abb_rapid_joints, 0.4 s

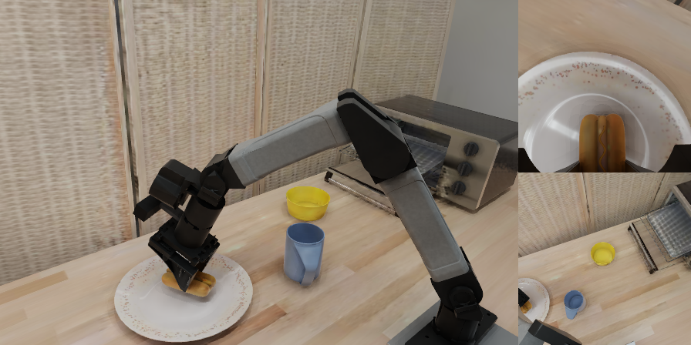R joints 40 125 94 -34 6 11, 371 300 39, 39 19 -90, 46 -89 1, 44. Camera -177 596 557, 70 -58 -42, -62 -78 4
MoveAbsJ [40.1,124.8,93.8,-33.6,6.0,10.9], vmax, fine, tool0;
g_MoveTo 43.9;

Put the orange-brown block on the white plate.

MoveAbsJ [41.4,123.9,90.4,-28.9,6.6,11.7], vmax, fine, tool0;
g_MoveTo 37.7;
